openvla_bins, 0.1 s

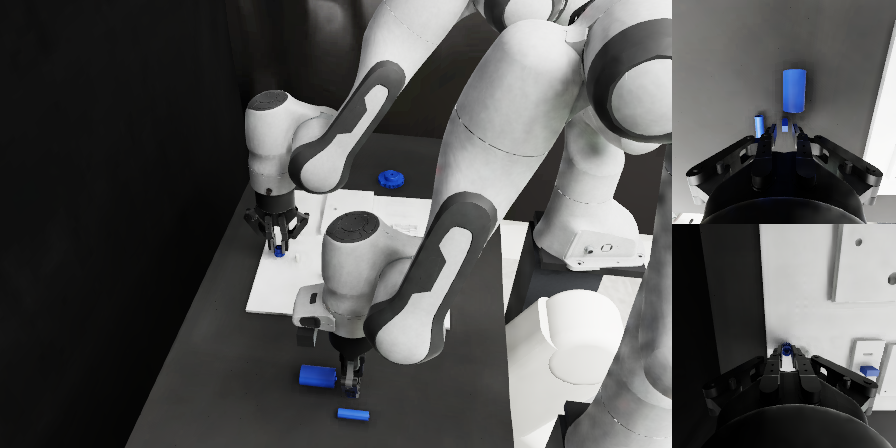R -117 40 1258, 0 77 64, 99 7 -8, 15. L 29 256 1008, 2 77 63, 13 -63 77, 26. Camera 880, 0 -77 -64

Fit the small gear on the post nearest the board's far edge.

128 129 129 128 128 128 0 128 128 128 128 128 128 79
